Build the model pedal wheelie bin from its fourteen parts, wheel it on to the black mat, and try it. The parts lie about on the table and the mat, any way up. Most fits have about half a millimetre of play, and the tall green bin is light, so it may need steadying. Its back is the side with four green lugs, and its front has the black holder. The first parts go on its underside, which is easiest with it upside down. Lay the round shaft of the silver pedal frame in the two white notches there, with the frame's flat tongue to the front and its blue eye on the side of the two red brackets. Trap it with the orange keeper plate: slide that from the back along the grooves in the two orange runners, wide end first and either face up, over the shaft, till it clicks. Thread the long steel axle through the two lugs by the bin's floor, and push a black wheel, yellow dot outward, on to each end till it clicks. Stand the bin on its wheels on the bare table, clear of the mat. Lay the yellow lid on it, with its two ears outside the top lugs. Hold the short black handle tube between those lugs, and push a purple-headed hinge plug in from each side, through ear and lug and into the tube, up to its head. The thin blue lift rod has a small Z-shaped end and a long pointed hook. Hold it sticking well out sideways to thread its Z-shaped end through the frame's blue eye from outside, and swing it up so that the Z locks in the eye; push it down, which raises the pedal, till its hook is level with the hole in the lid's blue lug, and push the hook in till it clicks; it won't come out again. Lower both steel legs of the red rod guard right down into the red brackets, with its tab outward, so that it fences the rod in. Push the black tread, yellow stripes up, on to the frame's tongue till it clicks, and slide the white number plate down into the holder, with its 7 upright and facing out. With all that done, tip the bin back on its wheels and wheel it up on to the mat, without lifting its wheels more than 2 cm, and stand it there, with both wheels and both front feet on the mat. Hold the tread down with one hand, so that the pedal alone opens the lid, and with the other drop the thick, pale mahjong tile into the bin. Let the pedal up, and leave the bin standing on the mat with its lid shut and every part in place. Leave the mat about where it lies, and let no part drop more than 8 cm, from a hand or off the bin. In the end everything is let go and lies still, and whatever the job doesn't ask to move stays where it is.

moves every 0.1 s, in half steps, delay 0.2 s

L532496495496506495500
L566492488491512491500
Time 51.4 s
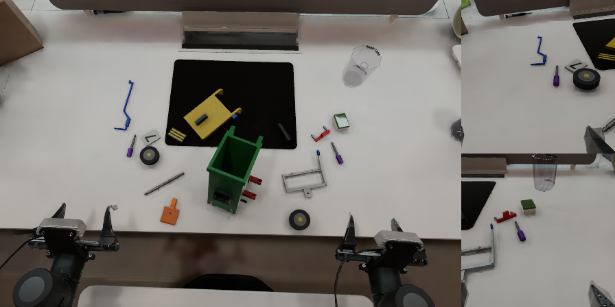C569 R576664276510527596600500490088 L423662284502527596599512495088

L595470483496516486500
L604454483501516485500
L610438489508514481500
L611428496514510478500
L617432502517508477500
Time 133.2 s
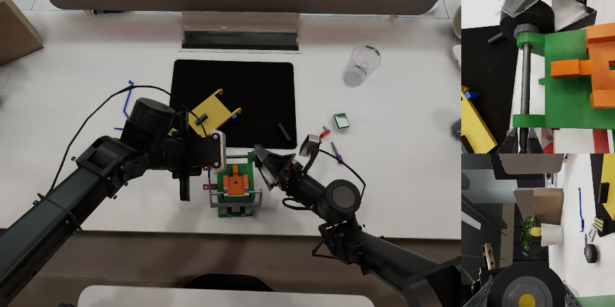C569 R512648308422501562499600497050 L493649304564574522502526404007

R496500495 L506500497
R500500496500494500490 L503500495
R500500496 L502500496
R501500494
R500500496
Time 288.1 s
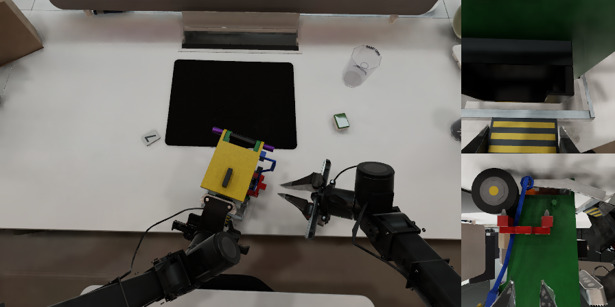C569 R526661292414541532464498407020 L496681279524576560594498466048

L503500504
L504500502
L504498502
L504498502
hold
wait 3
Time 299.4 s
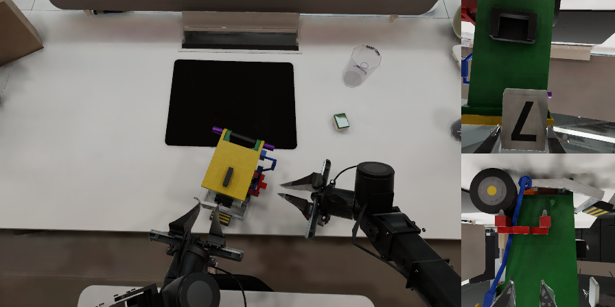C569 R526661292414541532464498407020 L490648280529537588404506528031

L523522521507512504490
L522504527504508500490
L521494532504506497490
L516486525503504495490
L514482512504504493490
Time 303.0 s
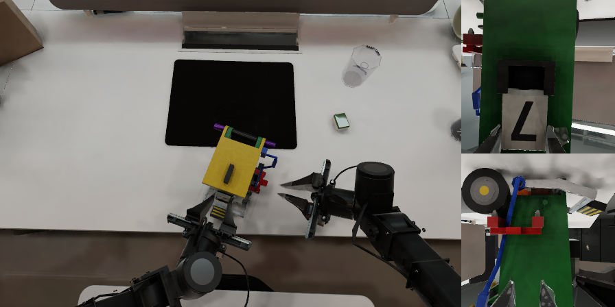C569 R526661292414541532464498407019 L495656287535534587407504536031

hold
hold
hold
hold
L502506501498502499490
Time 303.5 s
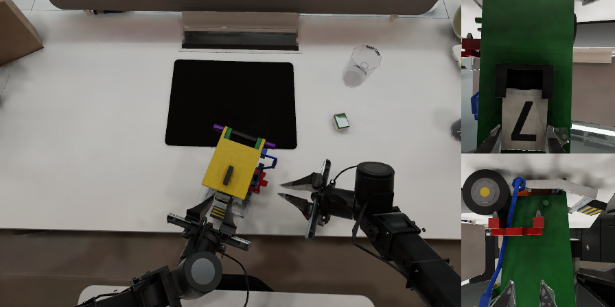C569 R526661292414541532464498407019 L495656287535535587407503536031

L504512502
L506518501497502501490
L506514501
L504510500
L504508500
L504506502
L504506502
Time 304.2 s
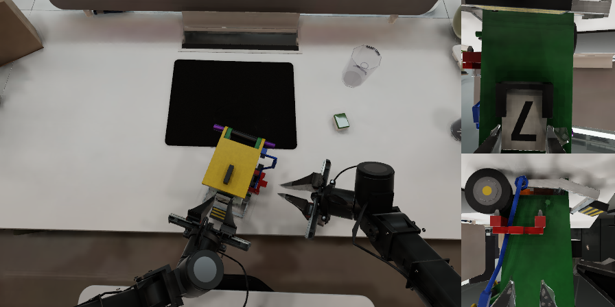C569 R526661292414541532464498407019 L495660287535537586407503536031

L504504500
L504500500497502501490
hold
L503502499
hold
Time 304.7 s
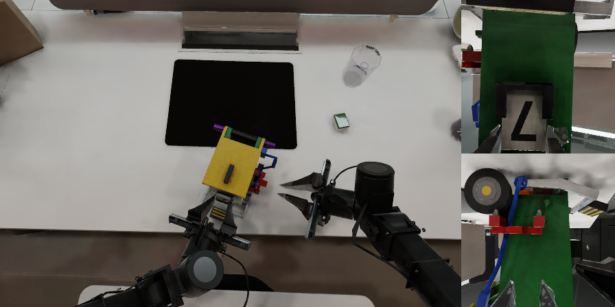C569 R526661292414541532464498407019 L495660287535537586407503536031

L503502499
L503502499
L503502499
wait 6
L504502497
L503502499500502500514
L503502499500502500506
hold
L497486505504494497500
L497488505504496497500
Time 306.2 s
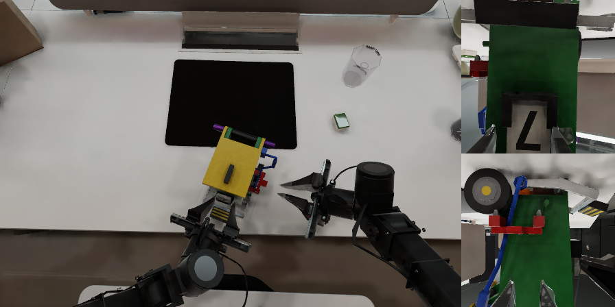C569 R526661292414541532464498407019 L496662287537539584408503539038

L497488505504496497500
L498490504
R523498526489512494530 L490484485
R546498554479524489530 L482478465503496499500
R565506582469536481519 L486484472498498504500
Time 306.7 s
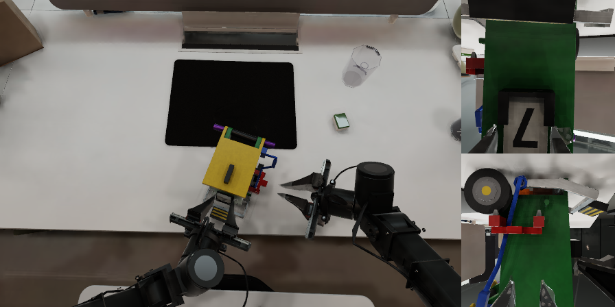C569 R527661293415542532463497407030 L495660286536537586407503537037

R567516590462542477500 L492492489491498509500
R573524593461546475500 L502500513491500509540
R576526591462548473500 L506506526492502507540
R581532586462550473500 L506510519494502506538
R585534582465552472500 L504508505497502505519
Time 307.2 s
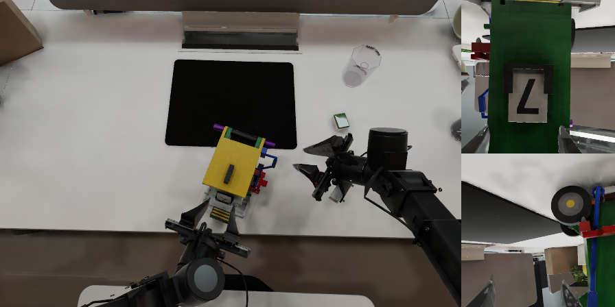C569 R543663316436564543435486425049 L494656285534541585407502536068

R591538576465552472500 L503506499498502504508
R595540573468552471500 L501506498
R598544564469550472500 L501504498
R598548555471548473500 L501502498
R587546542477542476500 L501502498
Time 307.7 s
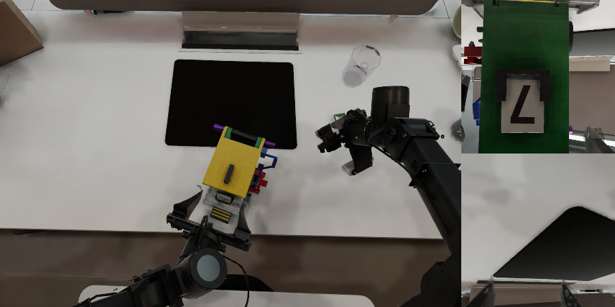C569 R564671336470585544410489459049 L494657286533542585407501536087

R575542529482534479500
R554530518485524485500
R542522511490518490500
R524512502492510494500
R511506497496506495500
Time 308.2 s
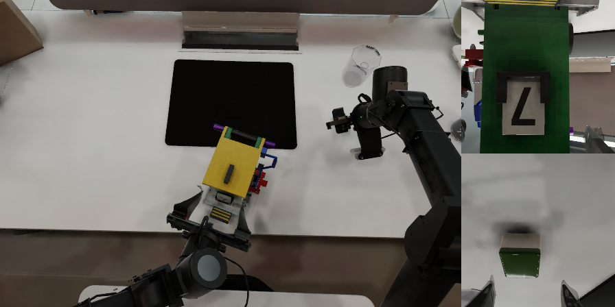C569 R580679344492593537402498482049 L494657286533543584407501536087

R505502496
R502500496
R502500496
R502500496
R502500496
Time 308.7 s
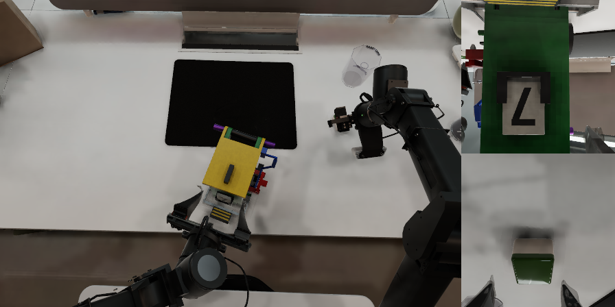C569 R581680344493593536401499484049 L494657286533543584407501536087

hold
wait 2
R499514506
R499526511
R498530512
R498526512
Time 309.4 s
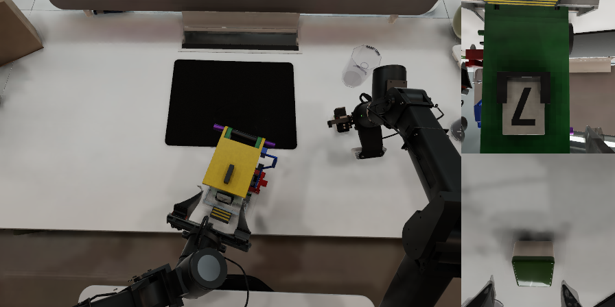C569 R581682344494593535401500484049 L494657286533543584407501536087

R499522511
R499520511
R499518511
R501512507
R500512509
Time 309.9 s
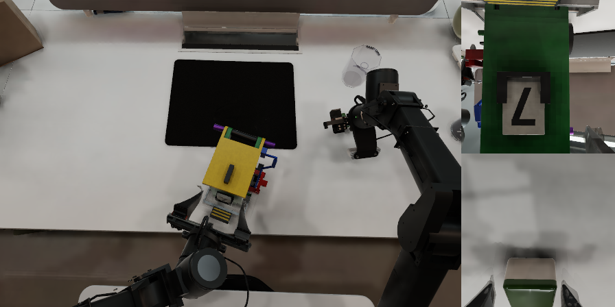C569 R580687345494594535401500484049 L494657286533543584407501536087

R500512509
R500514509
R501510507502498501460
R500504504502498501460
R500504504502500501463
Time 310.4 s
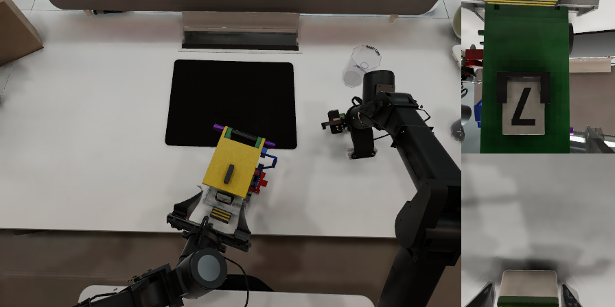C569 R580689346495593535401500484036 L494657286533543584407501536087

R501502503502500501468
R501502503502500501468
R499504502500498500468
hold
hold
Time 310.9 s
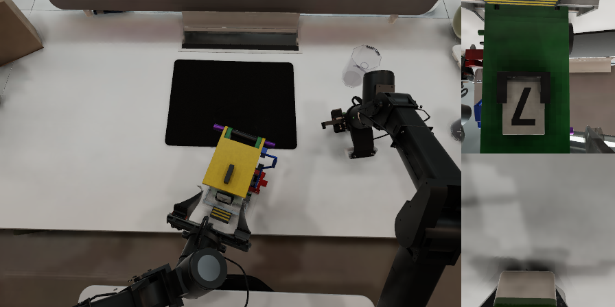C569 R580689347494593536401500484032 L494657286533543584407501536087

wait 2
L508508518
L515514531
L513512530
L512508524
L513506523
L512508520
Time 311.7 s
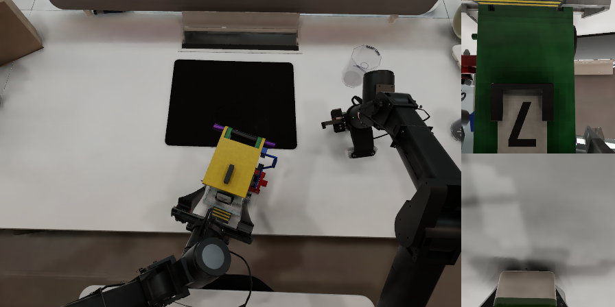C569 R580689347494593536401500484032 L496660291533543584407500537087

L509506516
L507504513
L507504513
L506506514
L506506514
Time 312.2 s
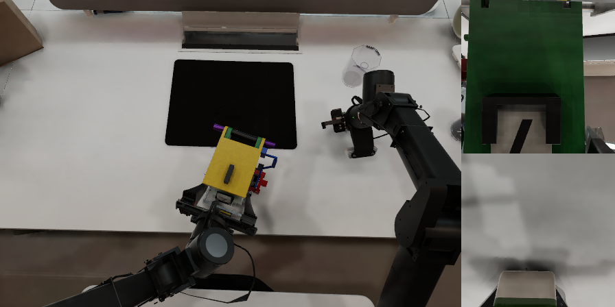C569 R580689347494593536401500484032 L498661294533543584407500537087

L505504512
L505502507501500498460
L503500504501500498460
L502500501501500498460
L504500502501502498460
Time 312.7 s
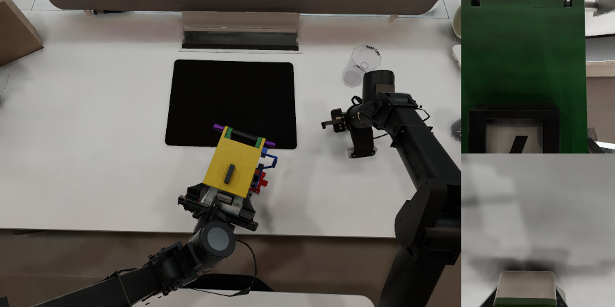C569 R580689347494593536401500484032 L499662296533543584407500536076

L504500502501502498460
hold
hold
hold
hold
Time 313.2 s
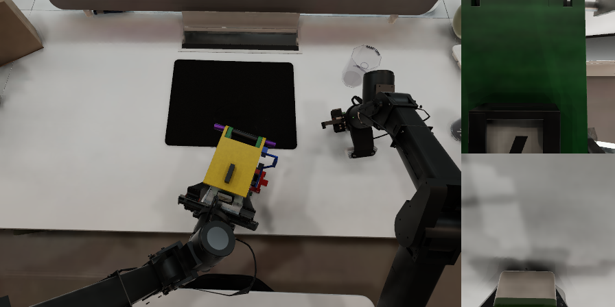C569 R580689347494593536401500484032 L499662296533543584407500537076

R499472497500498500490 L505494507490500502490
R499444497501496498490 L508488515481500506490
R493424496505476487490 L507486520475500509490
R486408504513458475490 L506486519475500509490
R480406503517446468490 L505486521477498508490
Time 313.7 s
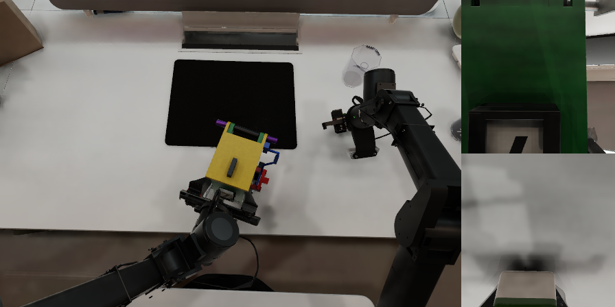C569 R580686345494594533402501479033 L500661299532551580407501537076

R477412501519442465490 L505484521477498508490
R481418497517442464490 L507484522478498507490
R481418497516442461490 L507482522480498507490
R482418495515442460490 L507480524486496506490
R483416493515442460490 L507476524488496505490
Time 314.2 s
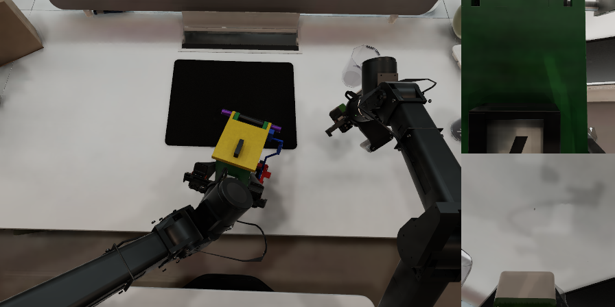C569 R574670345500592540424526440033 L502658304528567569407501537076

R485418490513442459490 L507472529495494502490
R486418488513442459490 L509468534
R484418487514444457490 L512470541504492497490
R483418484512444456490 L514472546506492497490
R484416483513444455490 L513472548507490495490
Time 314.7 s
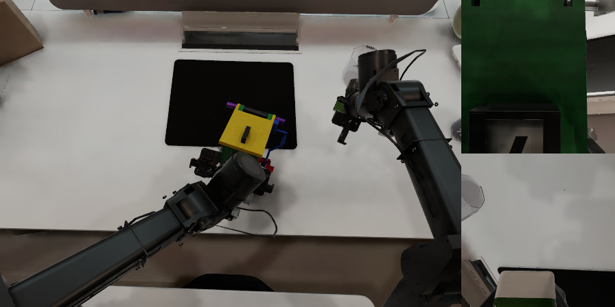C569 R569656342506588547468546417033 L505657310524573564407500536076

R487416482511446454490 L512472550507490495490
R488418480511446454490 L513474552507490495490
R489418478511448454490 L512476554506490497490
R490418476509448453490 L514488555506490497490
R490418476510448451490 L514500555506490497490
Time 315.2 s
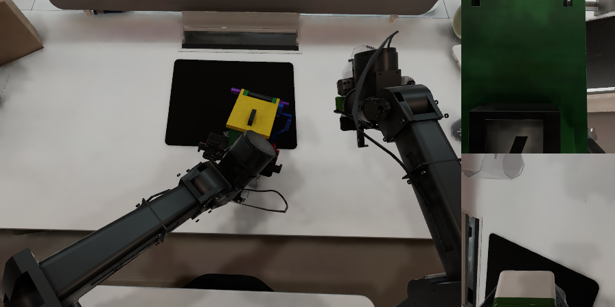C569 R564642337512583554522551417033 L509656319522573565405500532076

R490420472509450450490 L514500559506490497490
R491418470509450450490 L512500558503490499490
R495420468510452448490 L510500558500490500490
R495422468510452448490 L508498557499490502490
R496422466508454447490 L506498556497490501490
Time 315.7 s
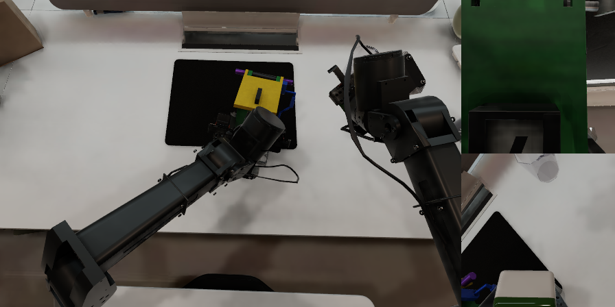C569 R560629329516577562569536437033 L514657334520569569403501526076

R497424467508456447490 L506498553497490501490
R499432468507462454490 L499502531507492499490
R502438471507468458490 L495506509514494499490
R502450479507476470490 L491510495522494498490
R502458483508484477490 L490512488524496497490
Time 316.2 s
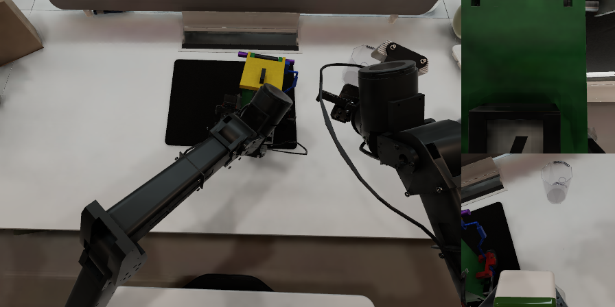C569 R559618322520570569594506466033 L516657344517565574402501522076

R503466490507492488490 L491512484527496496490
R502472496507498495490 L490512485528496495490
R504474500509500500490 L491512486523496494490
R504474502511502501490 L492510489521498495490
R502474501511502501490 L492502494513498498490
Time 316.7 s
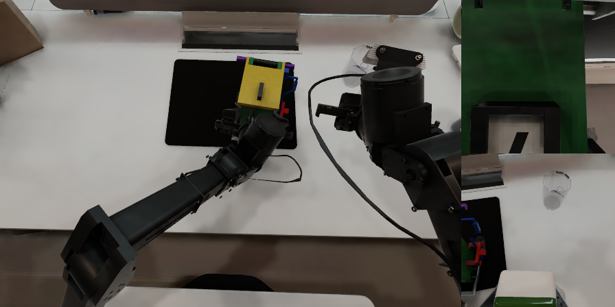C569 R559616319522569569596496474033 L516661340519548586402501521076

R502474501511502501490 L493502496
R502478501508502502490 L493502496
R501488503 L492502498
R500492500 L492504498
R500496500 L493502496
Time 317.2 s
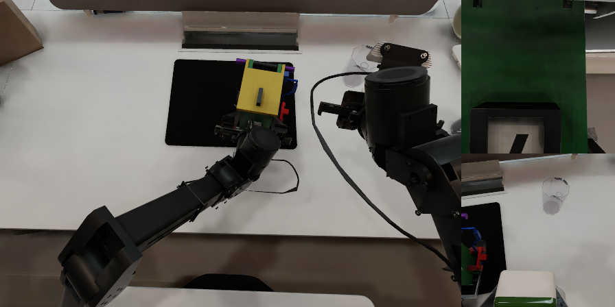C569 R559613319522566572596497474033 L516661340520542589402501521076

L495502497
L494504499
L494504499
L496502500
L496502498
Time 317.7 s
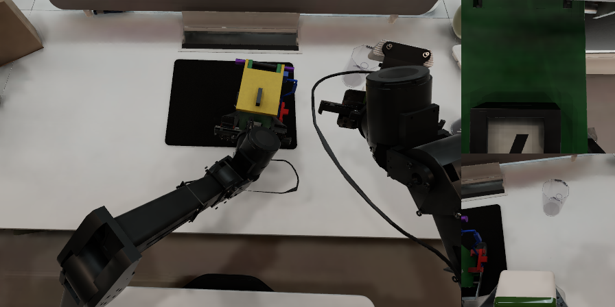C569 R559613319522566572596497473033 L515661340519542588402502521076

L497502501
L497502501
hold
L497502501501498503514
L497502501501498503513
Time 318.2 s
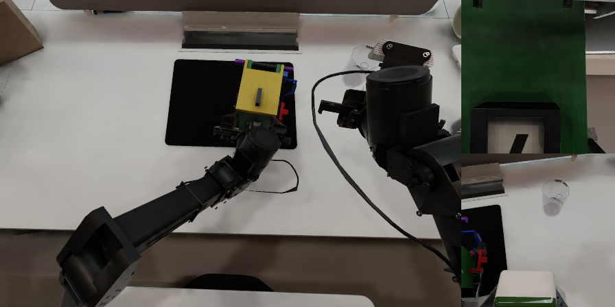C569 R559613319522566572596497473033 L515661339519543588402502521076

L497502501501498503511
L506496501
L508494502
L505494503
L505494503
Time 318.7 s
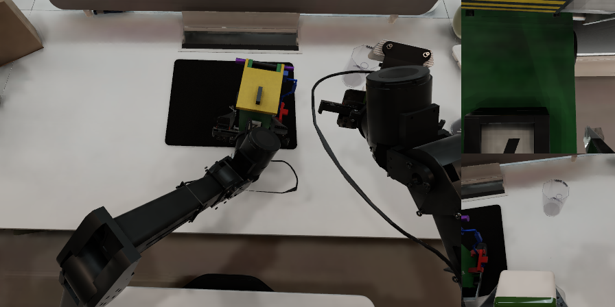C569 R559613319522566572596497473033 L514662339517544588402500519087

L501486480
L497480460
L491472445499500497500
L492468443497498496500
L495492438486492497500
